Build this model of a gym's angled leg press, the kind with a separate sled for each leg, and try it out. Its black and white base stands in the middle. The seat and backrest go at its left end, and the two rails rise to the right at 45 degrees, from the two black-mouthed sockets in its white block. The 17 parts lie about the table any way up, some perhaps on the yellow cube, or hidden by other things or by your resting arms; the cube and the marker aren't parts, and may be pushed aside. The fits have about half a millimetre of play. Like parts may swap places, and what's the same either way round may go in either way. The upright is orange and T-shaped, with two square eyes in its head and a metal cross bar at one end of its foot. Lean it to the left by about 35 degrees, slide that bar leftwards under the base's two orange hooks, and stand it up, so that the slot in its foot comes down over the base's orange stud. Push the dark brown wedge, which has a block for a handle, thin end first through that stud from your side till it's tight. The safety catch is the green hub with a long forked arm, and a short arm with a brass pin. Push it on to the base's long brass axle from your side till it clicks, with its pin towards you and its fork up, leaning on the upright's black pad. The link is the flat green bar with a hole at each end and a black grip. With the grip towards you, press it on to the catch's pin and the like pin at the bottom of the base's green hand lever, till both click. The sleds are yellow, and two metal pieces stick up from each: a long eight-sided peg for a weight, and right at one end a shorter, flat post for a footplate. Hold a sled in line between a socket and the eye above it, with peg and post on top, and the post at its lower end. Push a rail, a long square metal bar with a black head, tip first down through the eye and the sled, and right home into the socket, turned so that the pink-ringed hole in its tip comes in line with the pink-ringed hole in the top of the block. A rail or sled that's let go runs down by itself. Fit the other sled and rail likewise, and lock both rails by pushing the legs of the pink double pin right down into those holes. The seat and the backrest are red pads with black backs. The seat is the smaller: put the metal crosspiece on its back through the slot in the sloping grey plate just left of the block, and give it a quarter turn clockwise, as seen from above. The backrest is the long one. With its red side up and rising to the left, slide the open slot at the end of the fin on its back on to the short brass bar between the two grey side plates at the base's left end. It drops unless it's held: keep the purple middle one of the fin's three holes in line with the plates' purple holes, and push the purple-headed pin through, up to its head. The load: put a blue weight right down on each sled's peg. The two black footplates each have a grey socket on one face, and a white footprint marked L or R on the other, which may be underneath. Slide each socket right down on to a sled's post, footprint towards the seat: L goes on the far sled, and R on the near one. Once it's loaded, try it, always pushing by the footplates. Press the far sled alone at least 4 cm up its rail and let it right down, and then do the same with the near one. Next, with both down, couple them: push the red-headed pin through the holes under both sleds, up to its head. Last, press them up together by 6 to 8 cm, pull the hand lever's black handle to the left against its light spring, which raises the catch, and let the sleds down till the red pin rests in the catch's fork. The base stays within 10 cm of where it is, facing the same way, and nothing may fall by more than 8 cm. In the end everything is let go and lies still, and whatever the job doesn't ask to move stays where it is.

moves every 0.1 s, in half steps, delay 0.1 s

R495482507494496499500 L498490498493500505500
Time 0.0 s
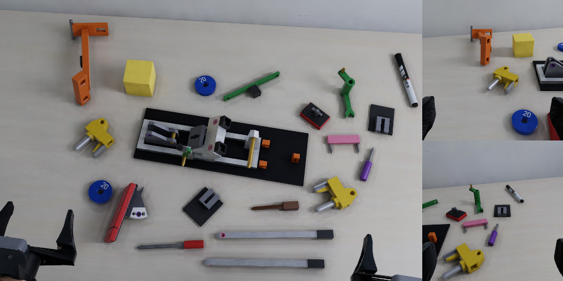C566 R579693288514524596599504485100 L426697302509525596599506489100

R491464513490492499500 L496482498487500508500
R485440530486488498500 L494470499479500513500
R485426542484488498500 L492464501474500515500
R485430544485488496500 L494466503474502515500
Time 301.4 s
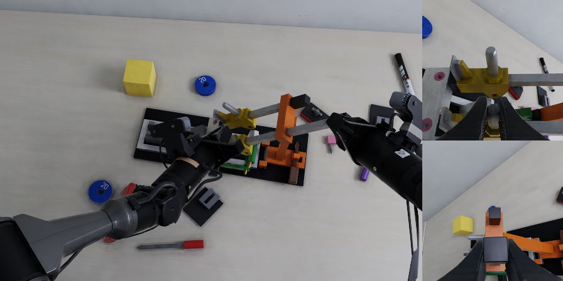C566 R552672333461553575571570488017 L506701341548543577575434490011

R480528502490490501490 L510486497
R480528502490490501490 L510486497
R500500500500500500490 L510486497
L510486497
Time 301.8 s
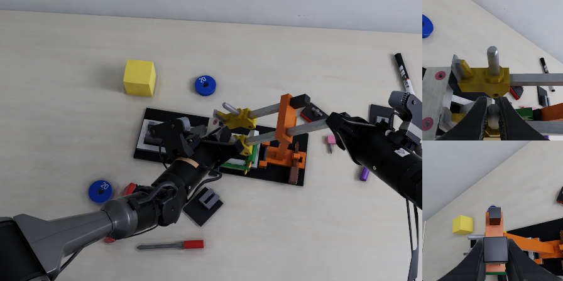C566 R552672334460553575571570488017 L506702341548543577575434491011

R498504500 L510486497
R498504500 L510488497
R496506500 L506492499
R494508501 L502498502502500498490
R492510501 L498502502500498498490
R490510501498498500490 L496504504
R486514502494494501490 L496504502
R484520502492492501490 L496504502
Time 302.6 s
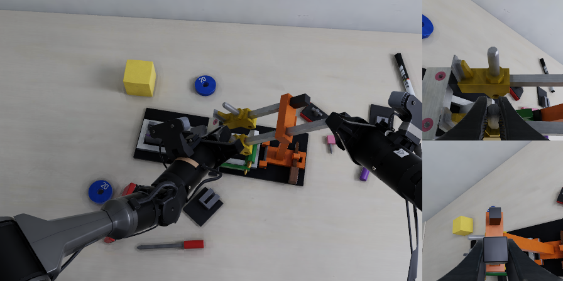C566 R552672334461553575571570488017 L506702342548543577574434491011

R480522502492492501490 L496504502
R476526503492492501490 L496502502500500502490
R476526503492492501490 L496502502
R478524503492492501490 L498504502
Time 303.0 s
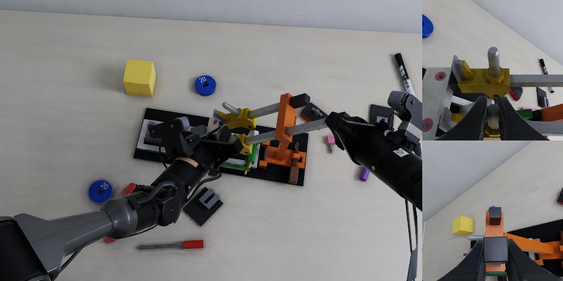C566 R552672334461553575571569488017 L506702342548543577574433491011

R478524503492492501490 L498504502
R478524501492492501490 L498504502
R480524500492492501490 L498502502
R480524500492492501490 L498502502
R478524501492492501490 L498504502
R478524503492492501490 L498504502
R478524501492492501490 L498502502
R480524500492492501490
R478524501492492501490 L498504502
R478524501492492501490 L498504502
R478524501492492501490 L498502502
R480524500492492501490 L498502502
R480524500492492501490 L498504502
R478524501492492501490 L498504502
R478524501492492501490 L498502502
R480524500492492501490 L498502502
R480524500492492501490 L498504502
R478524501492492501490 L498504502
R478524501492492501490 L498502502
R480524500492492501490 L498502502
R478524501492492501490 L498502502
R478524501492492501490 L498504502
R480526500492492501490 L498502502
R480524500492492501490
R478524501492492501490 L500500500
R478524501492492501490 L500500500500500500490
R480524500492492501490
R480524500492492501490
R478524501492492501490
R478524501492492501490
R478524501492492501490
R480524500492492501490
R480524500492492501490
R478524501492492501490
R478524501492492501490
R484518500494494501490
R494506501498498500490
R500500500500500500490
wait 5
R502498500 L496504500
R504496500 L494510501498498502490
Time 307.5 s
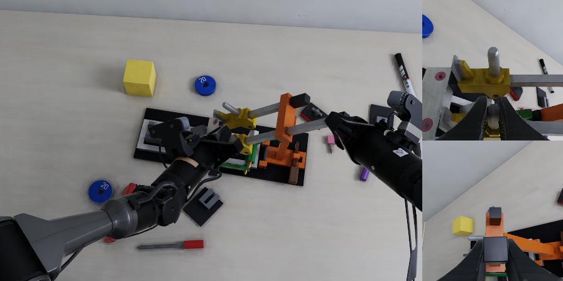C566 R552672334461553575571569488017 L506702342548543577574433491011

R506494499 L492514501
R506494499 L490516501496498502490
R504494498 L488518501496496502490
R502494498 L488518501496496502490
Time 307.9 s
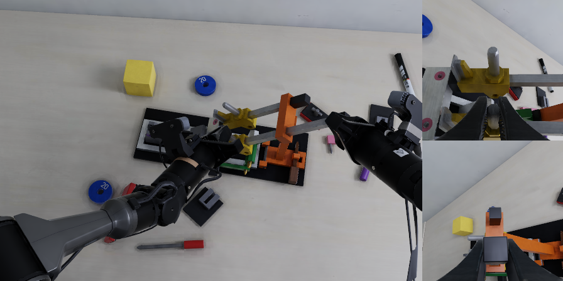C566 R552672334461553575571569488017 L506702342548543577574433491011

R502494498 L488518501496496502490
R502494498 L488518501496496502490
R502494498 L488518501496496502490
R502494498 L488518501496496502490
R502494498 L490516501
R502494500 L492516499
R502494500 L492516499
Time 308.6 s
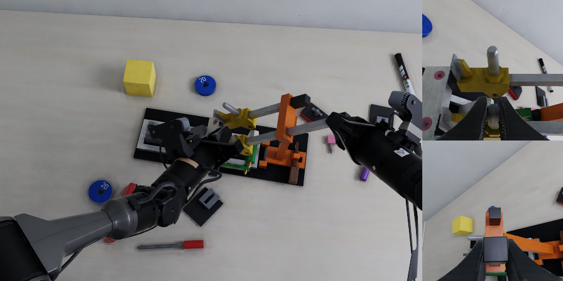C566 R552672334461553575571569488017 L506702341548543577574433491011

R502494502 L492514501
R502494502 L492514501
R502494502 L492514501
R502494502 L492514501
R502494502 L492514501
R502494502 L492514501
R502494502 L490516501
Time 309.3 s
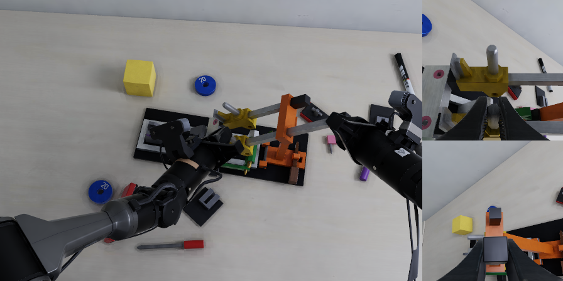C566 R552672334461553575571569488017 L507702341548542577574433491011

R500496502 L490514503
R500496500 L490514503
R500496500 L490514503
L490514503
L490514503
L492514501
L492514501
L492514503
L492512501
L492514501
L492514503
L492512501
L492514501
L492514503
L492514503
L492512501
L492512501
L492514503
L492514503
L492512501
L492512501
L492514501
L492514501
L492512503
L492512503
L492512501
L492514501
L492514501
L492512503
L492512503
L492514501
L492512501
L492512503
L492512503
L492512501
L492514501
L492514501
L494510501
L496506500498502502490
L498502500500502502490
L500500500500502500490
L502496500502502498490
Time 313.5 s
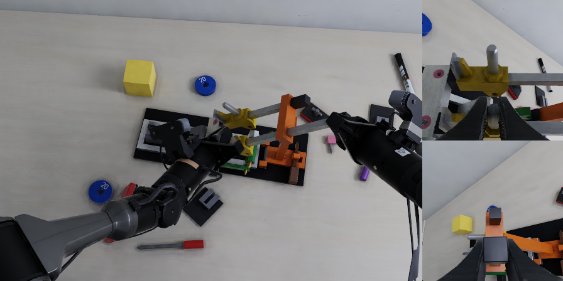C566 R552672334460553575571569488017 L507702341548542577573433491011

L504494500
L506490499504504498490
L508488499504504496490
L508488499
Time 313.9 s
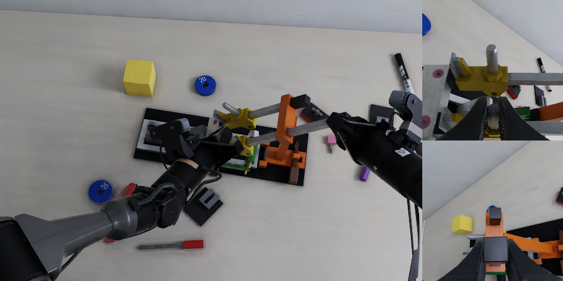C566 R552672333460553575571569488017 L507702341549542576573432490011

L508488499
L506490499
L506490499
L506490499
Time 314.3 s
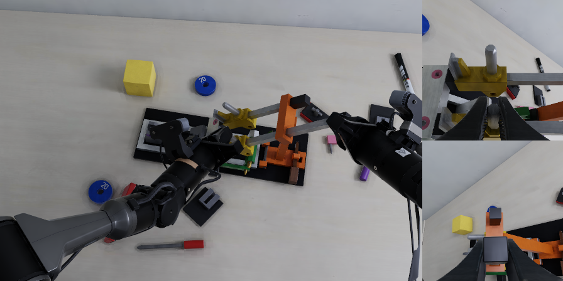C566 R552671333461553575571569488017 L507701341550542576573432490011

L506490499
L506490499
L506490497
L506490497
L506490499
